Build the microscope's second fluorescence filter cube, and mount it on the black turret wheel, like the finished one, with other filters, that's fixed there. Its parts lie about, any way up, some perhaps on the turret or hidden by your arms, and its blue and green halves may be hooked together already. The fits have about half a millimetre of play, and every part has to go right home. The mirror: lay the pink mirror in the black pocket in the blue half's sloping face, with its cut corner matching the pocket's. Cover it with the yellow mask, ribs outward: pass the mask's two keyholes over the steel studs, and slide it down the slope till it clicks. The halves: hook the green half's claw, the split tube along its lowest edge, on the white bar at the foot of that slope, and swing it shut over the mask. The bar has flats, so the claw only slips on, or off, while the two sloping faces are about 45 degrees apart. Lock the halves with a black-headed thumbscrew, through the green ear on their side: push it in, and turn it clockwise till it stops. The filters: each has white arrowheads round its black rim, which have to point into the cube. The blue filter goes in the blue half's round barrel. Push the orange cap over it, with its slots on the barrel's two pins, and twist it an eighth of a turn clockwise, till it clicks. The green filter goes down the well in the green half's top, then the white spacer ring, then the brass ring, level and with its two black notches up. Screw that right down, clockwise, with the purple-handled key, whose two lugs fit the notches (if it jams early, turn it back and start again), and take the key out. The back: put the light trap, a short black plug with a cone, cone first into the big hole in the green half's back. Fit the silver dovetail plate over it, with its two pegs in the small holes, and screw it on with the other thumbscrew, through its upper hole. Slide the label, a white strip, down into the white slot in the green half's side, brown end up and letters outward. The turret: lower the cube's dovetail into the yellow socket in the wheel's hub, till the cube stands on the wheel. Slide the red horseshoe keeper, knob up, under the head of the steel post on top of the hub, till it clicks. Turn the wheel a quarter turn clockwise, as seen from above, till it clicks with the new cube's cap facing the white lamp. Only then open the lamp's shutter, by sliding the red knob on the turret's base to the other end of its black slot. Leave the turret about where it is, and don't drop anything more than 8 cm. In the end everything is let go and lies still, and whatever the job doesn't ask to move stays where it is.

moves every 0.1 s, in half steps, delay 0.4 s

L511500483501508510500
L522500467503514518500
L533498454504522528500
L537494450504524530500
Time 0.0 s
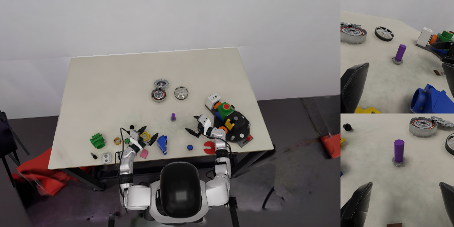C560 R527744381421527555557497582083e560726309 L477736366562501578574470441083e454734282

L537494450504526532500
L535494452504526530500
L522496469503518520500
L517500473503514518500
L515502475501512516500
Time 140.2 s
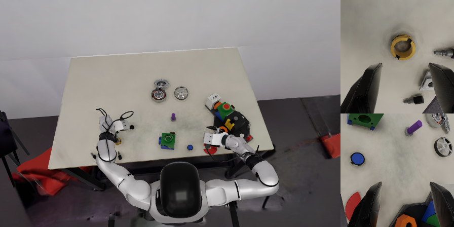C560 R543726356440560553516444581059e588683290 L428747357500600499539499408053e440688313

L498506496
hold
hold
hold
hold
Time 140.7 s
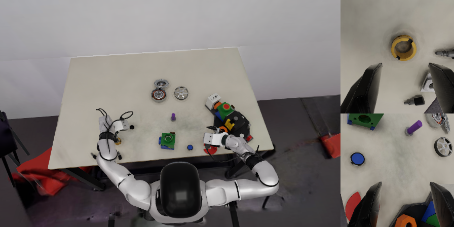C560 R543726356440560553516444581059e588683290 L428747358501600499539499408053e440688314

hold
hold
hold
hold
hold
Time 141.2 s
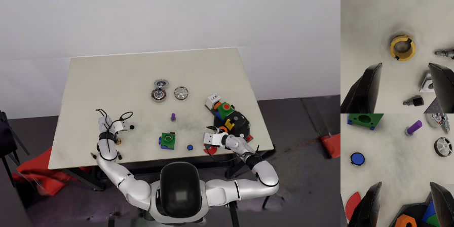C560 R543726356440560553516444581059e588683290 L428748357501600499539498408053e441689314

L500518502500502500500
L500532502500504500500
L500532500500506500500
L498526500
L498524500
L500524500
L498520500
L498516500
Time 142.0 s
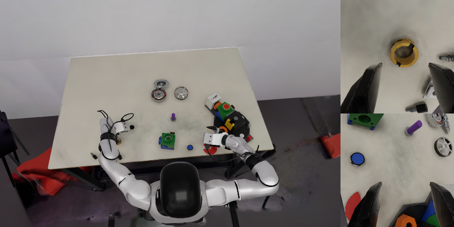C560 R543726356440560553516444581059e588683290 L428752358501600499536499407053e442691315

L498516498
L498516498
L498518496
L498512496
L496506496
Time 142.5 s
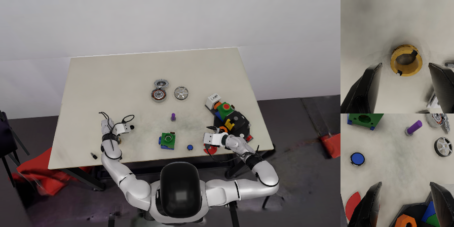C560 R543726356440560553516444581059e588683290 L428756358501600499536499407053e443694316

L496504496498500500470
L496504496498500500470
L498504496498500500482
L498504496498500500486
L498504496498500500486
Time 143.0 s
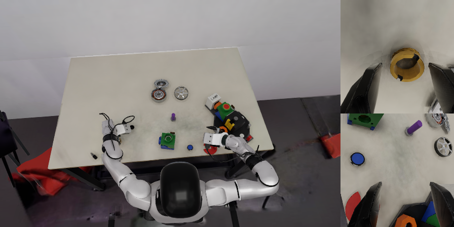C560 R543726356440560553516444581059e588683290 L428758359501600500536499407041e444696316

L498504496498500500486
L498502496
L498502496
L498502496
L500502496
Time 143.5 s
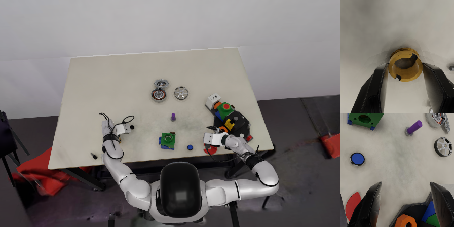C560 R543726356440560553516444581059e588683290 L428758359501600500536499407038e444696316

L500502496
L500502496
hold
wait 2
L500496498
L500492498
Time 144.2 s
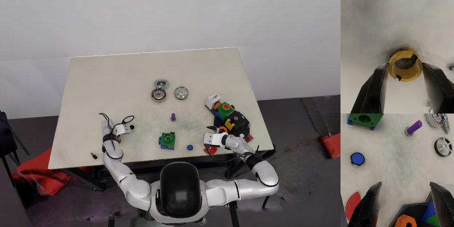C560 R543726356440560553516444581059e588683290 L428758358501600500536499407038e444696316

L500484498
L500476502
L508458506
L513442511506504500490
L542428506504508500490
L570424506502512500490
L584434503502512500490
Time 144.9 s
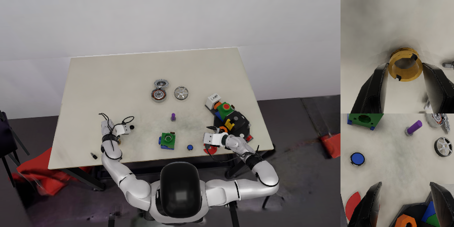C560 R543726356440560553516444581059e588683290 L429756357502600497536497407038e442693315

L582448500502512502490
L574456502504510500490
L576456506504510500490
L582456506504510498490
L584456507506512498490
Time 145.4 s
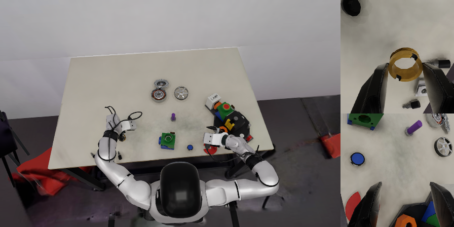C560 R543726356440560553516444581059e588683290 L441743357501600497530497405038e441683313

L584458507506512498490
L586460507506512496490
L586462509506512496490
L586462507506512496490
L590464507506512496490
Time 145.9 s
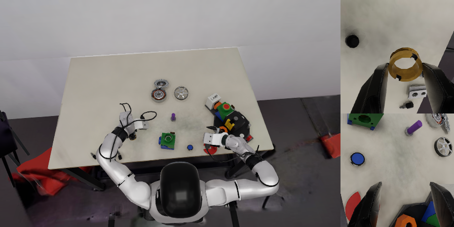C560 R543726356440560553516444581059e588683290 L454736356500600496523496403038e444678315

L588464507506512496490
L588468507506512496490
L588470507506512496490
L586470507506510496490
L578476508508508496490
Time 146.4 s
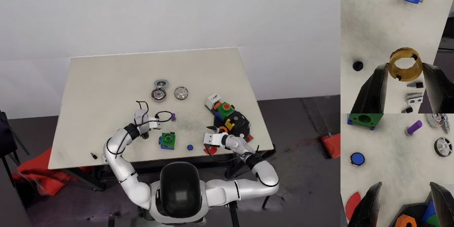C560 R543726356440560553516444581059e588683290 L473731355499600496514496401038e452675319

L566484508508508496490
L556488509508506494490
L547486511508506494490
L540486510506504496490
L528486510506504496490
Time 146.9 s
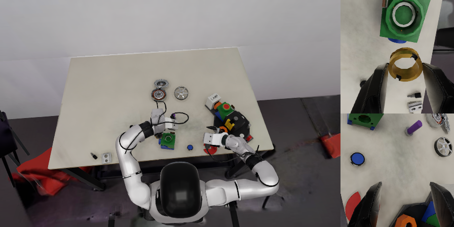C560 R543726356440560553516444581059e588683290 L489730354499600495506495400038e462674323

L522488509506502496490
L518492509506502496490
L520498509506502496490
L518502509506504496490
L518502507506504496490
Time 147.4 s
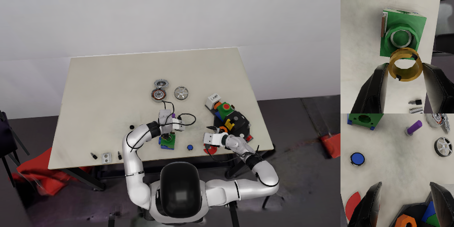C560 R543726356440560553516444581059e588683290 L495730355499600496504496400038e467675325

L518498509506502496490
L516492509506502496490
L512488509506502496490
L510486509506502496490
L510486509506502496490
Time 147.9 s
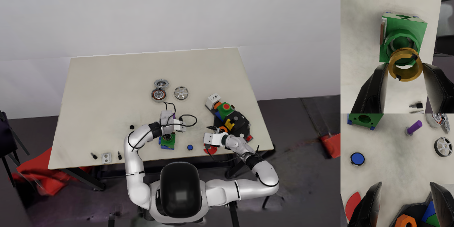C560 R543726356440560553516444581059e588683290 L497733354499600496502496400038e469676325

L510486509506502496490
L508488506506500496490
L504492506
L502494502
hold
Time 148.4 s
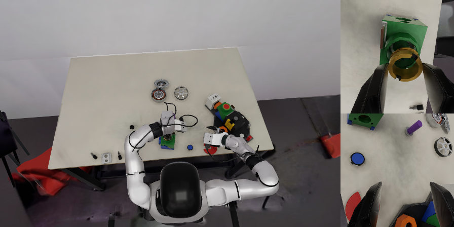C560 R543726356440560553516444581059e588683290 L498733355500600496502496400038e469676325

hold
hold
hold
L500506500
L500512500498500502490
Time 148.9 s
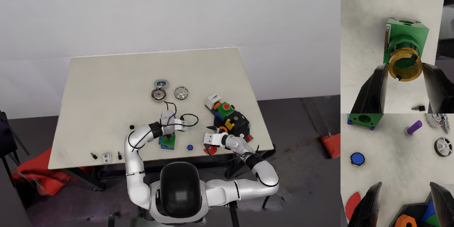C560 R543726356440560553516444581059e588683290 L498732356501600499502499400038e469676325

L500516498
L498514498
L498510498
L498508500
L498506498
L498506498
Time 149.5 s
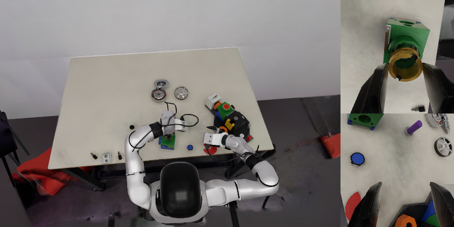C560 R543726356440560553516444581059e588683290 L498733356501600498503498400038e469677325

L500506498
L500504500
L500502500
hold
hold
hold
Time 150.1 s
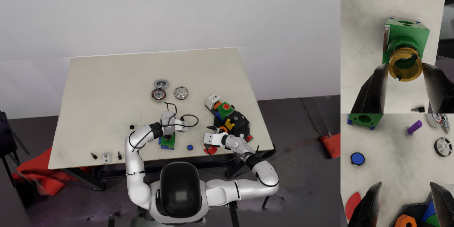C560 R543726356440560553516444581059e588683290 L499734355500600498502498400038e469677325

L500506500
L500512500500502498490
L500514500
L502512500
L500512500
L500512500
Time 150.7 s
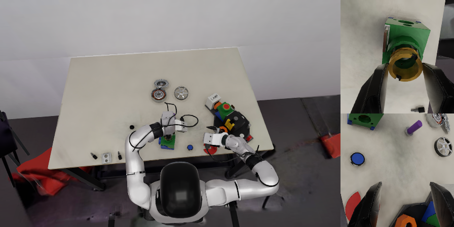C560 R543726356440560553516444581059e588683290 L498735355500600498503498400038e469678326

L500508500
hold
hold
hold
L502500500500500500514
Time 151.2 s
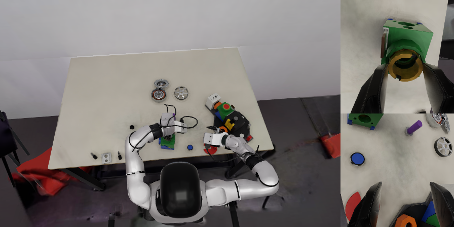C560 R543726356440560553516444581059e588683290 L498737355501600498502498400038e469679326

L502500500500500500509
L502498500500500500506
hold
hold
hold
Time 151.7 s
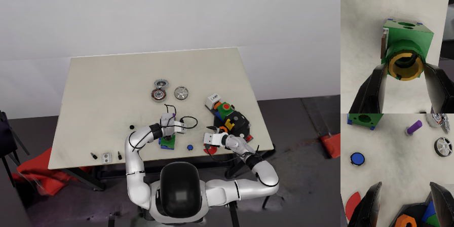C560 R543726356440560553516444581059e588683290 L498738355501600498502498400047e469679326

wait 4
L500492500
L500484500
L498476500
L496472500
R483506513496506506500 L488460497
R468514528491514514500 L480450493
R460516538489518517476 L455456486500500500488
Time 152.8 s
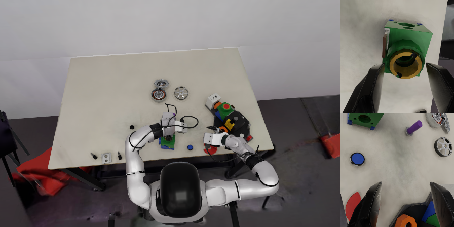C560 R543726356440560553516444581059e588684291 L499735356501600498501498400047e469678325

R462516538487520517476 L437468479498500502488
R464516538487520515486 L425476474496500502493
R479512525491514510500 L455488480
R483512523491514510500 L451492481
R479512527491516512500 L441492481
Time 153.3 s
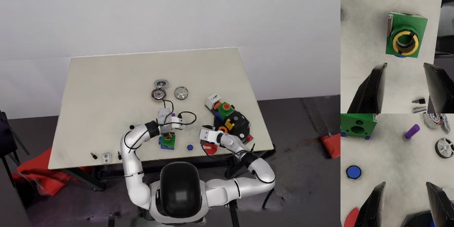C560 R536728361439557555528450582038e587690296 L492725355501600500503500400036e464672323

R466512532489518515500 L421488478
R479510523491512510500 L447494481
R481508521491512510500 L447494481
R477508525491514512500 L439492481
R466508528489516515500 L421488480500502500500
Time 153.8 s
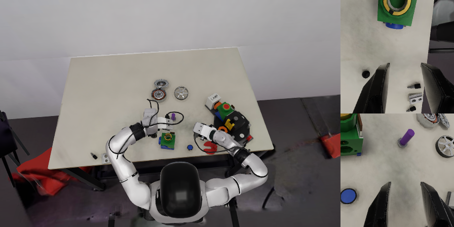C560 R530731367440555558542460581036e585697302 L478721351502600499504499400035e452668316

R479506521491512512500 L447494483e472490462
R479506523491514512500 L447494483e476490463
R472506529491516516500 L439496479
R464506530491516518500 L429496476
R464506538489520519500 L435492480
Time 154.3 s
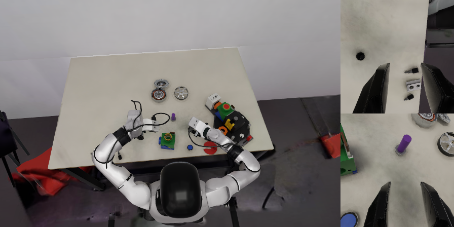C560 R525734372441554560553471579036e580702308 L464717348501600501504501400035e442667308

R458506544489524521500 L445490485
R468502532491516516500 L464496490
R474504529493514512500 L482500495
R476502531495512510500 L496504498
R466502530495510512500 L498504498e506486496
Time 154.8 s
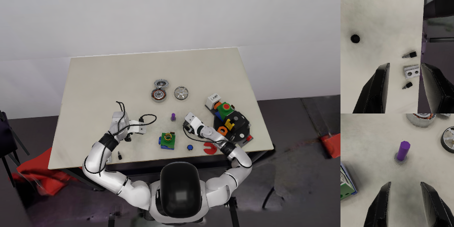C560 R518737379443552563567485573036e574707313 L451715344502600500503500400035e437667300

R477500527497508510500 L498504498e506484496
R481496519500506508500 L500510494
R481492517502504506500 L498512494
R479490517
R479490515502500504500
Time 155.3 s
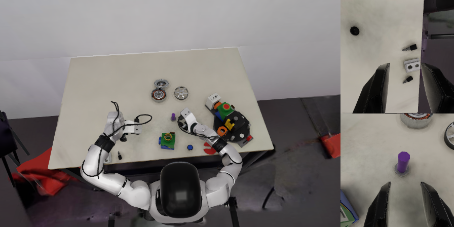C560 R513741384445553565575495566036e567710318 L449713344501600501502501400035e436667298

R479492515
R479494513
R479494511504498502500 Le508484498
R486492507 Le508486498
R488488503 L498504498
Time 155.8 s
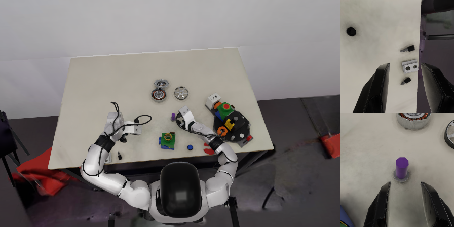C560 R512742387447552566577499563036e563712319 L449715343501600499502499400035e437665298

R488488501504496500500 L496506498
R486486501504496500500
R488490501 L500496502
R492494500
R496496500
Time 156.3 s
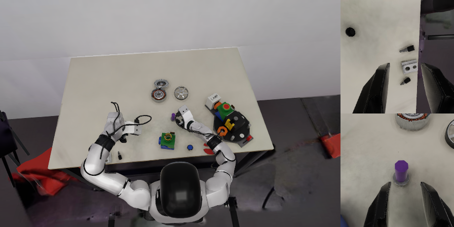C560 R510743389447552567578500563036e561712320 L449715343501600498502498400035e437664298

hold
hold
hold
hold
R498516502
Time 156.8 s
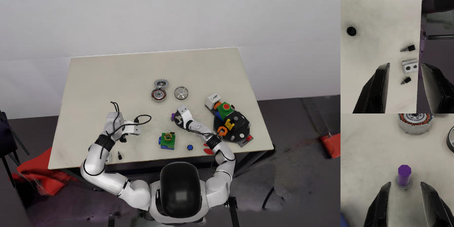C560 R509742389446551567577499564036e561712321 L449715344501600499503499400035e437664298

R496532506500502502500
R491540514
R491536520
R493530520500504498500
R499518514
R499514512
R495512512
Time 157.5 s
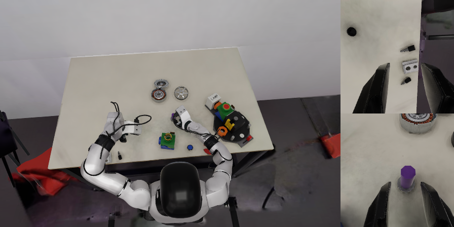C560 R507746390445550567577500564036e558713321 L449715343501600499502499400035e437664298

R491512512
R495512512
R495512512
R495512512
R498510508
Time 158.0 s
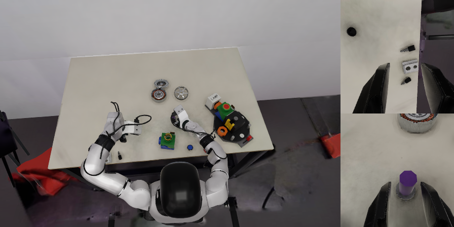C560 R505749393446550568578500562036e552714323 L449715343501600499502499400035e437664298

R502508504
R504506500
R500504498500498498472
R500502498500498498472
R500504498500500498484
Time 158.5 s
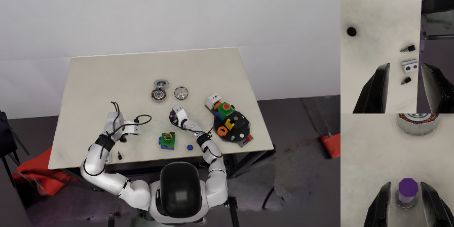C560 R504750396446550568578500562036e548713324 L449715343501600499502499400035e437664298

R500504498500500500489
R500502500498500500489
R500502498498500500489
hold
hold
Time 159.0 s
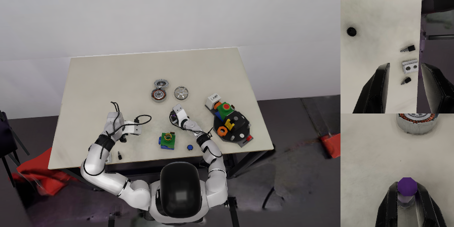C560 R504750396446550568578499562019e548713324 L449715343501600499502499400035e437664298

hold
hold
R502496500
R502492500
R500484500
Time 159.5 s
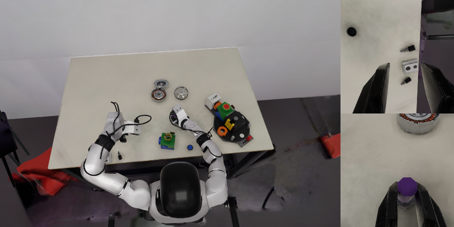C560 R503750396446550568578499563019e548713324 L449715343501600499502499400035e437664298

R498476500
R496454496502498502490
R494436492502496502490
R486412467502488504490
R477398443500482504490
R472394418502474504490
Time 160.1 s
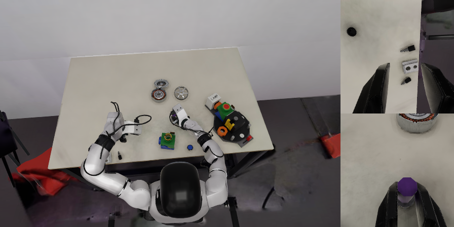C560 R505748395447552567578498563019e551712324 L449715343501600499502499400035e437664298

R465400402500470504490
R467416406502472504490
R471434412500474504490
R476442423502476504490
R485458451502486504490
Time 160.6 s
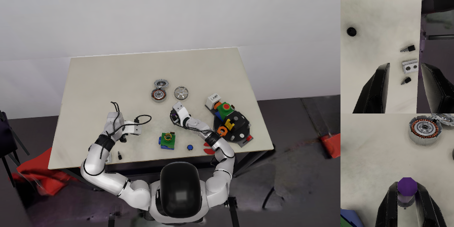C560 R503732385441552562571498570019e560707323 L449715343501600499502499400035e437664298

R486468455502486504490
R486476457502488504490
R489478453502486504490e506510492
R490484459502490504490e504512492
R494484472502492504490
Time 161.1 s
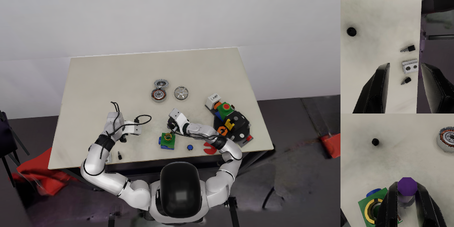C560 R498721368431552550557498582019e567704321 L449715343501600499502499400035e437664298

R497484484502496504490
R498494492
R500502498500500504490
R500506498
R498506500502498504490
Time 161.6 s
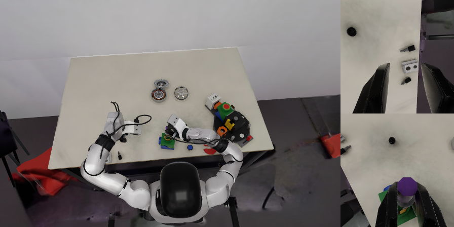C560 R495720359426552544550498587019e568705320 L449715343501600499502499400035e437664298

R498508498
R498508500
hold
R500496504
R500494504
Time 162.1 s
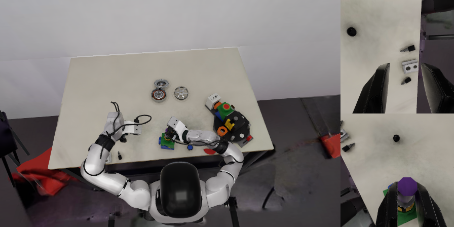C560 R495722357425552542548499588019e568706319 L449715343501600499502499400035e437664298

R500494506
R500494506
R500494506
R500494506
R500494504
R500496502
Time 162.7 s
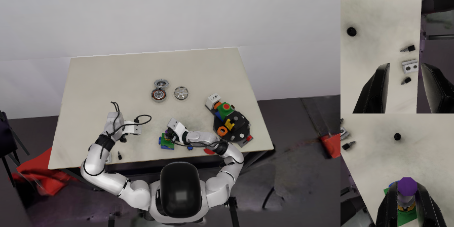C560 R495723356425551542548499588019e569707318 L449715343501600499502499400035e437664298

R500498502
hold
hold
hold
hold
